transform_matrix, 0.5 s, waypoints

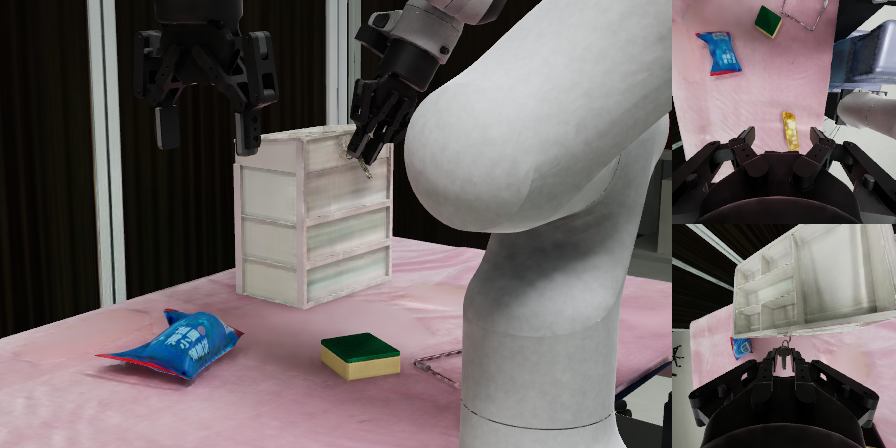R 565 -284 225, 28 41 -87, -10 -89 -45, 21. L 328 258 311, -2 -3 -100, -100 -6 2, 85. Camera -358 930 448, 61 -76 -21, -78 -63 0
right matrix: 0.956 -0.096 0.278 0.565 -0.208 -0.888 0.409 -0.284 0.208 -0.449 -0.869 0.225; gripper: 0.021
left matrix: 0.060 -0.998 -0.015 0.328 -0.998 -0.059 -0.031 0.258 0.030 0.017 -0.999 0.311; gripper: 0.085

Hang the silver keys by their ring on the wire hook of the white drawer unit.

right matrix: 0.955 -0.096 0.280 0.568 -0.208 -0.890 0.406 -0.284 0.210 -0.446 -0.870 0.214; gripper: 0.000
